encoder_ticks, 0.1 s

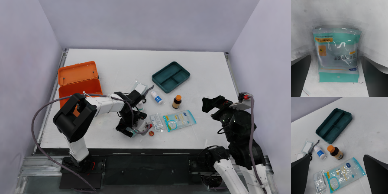R joints 14 16 37 -33 14 28, 205 -280 267, 98 -1 -18, -8 -90 -42, 86. L joints -42 100 56 -43 21 81, 196 90 17, -21 -30 -93, -83 56 1, 86. Camera -185 39 940, 52 -3 -85, -1 -100 3
2209,2233,2473,1678,2207,2368,86,1568,3181,2687,1553,2291,2971,86

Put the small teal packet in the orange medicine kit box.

2209,2233,2473,1678,2207,2368,86,1568,3183,2666,1570,2296,2971,54
